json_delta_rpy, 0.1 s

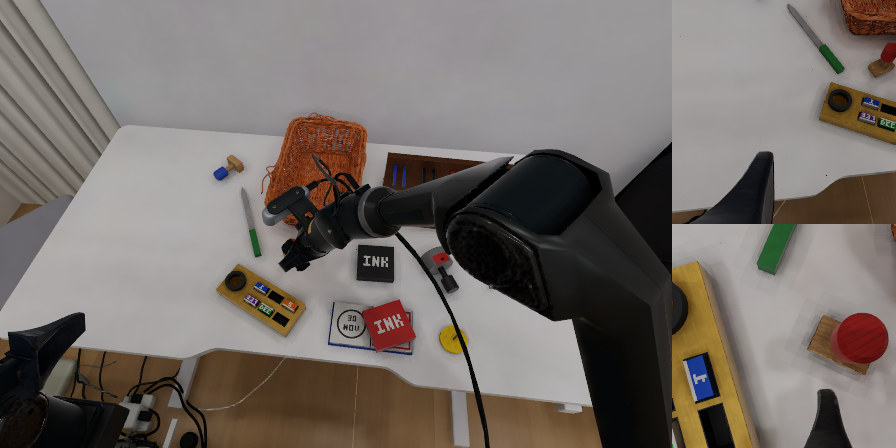R 332 59 92, 28 35 -89, 77 -63 -1, 48. L 89 283 338, 74 -10 -66, -11 -99 3, 100. Camera -1 -35 681, 55 6 -83, 10 -99 0

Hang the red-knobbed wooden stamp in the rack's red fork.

{"right": {"rotation": {"roll": -0.1, "pitch": -0.2, "yaw": 0.1}}}
